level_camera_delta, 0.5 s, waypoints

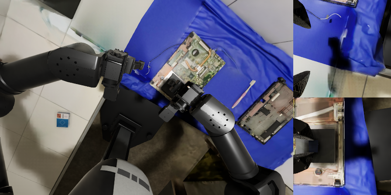R 144 667 -111, 0 100 -1, -77 0 64, 27. L -77 622 27, 6 98 16, -94 0 34, 92. Camera 709, 0 97 -25, 100 0 0

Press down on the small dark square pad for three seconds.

R500500500500499500515 L500500500500500500500
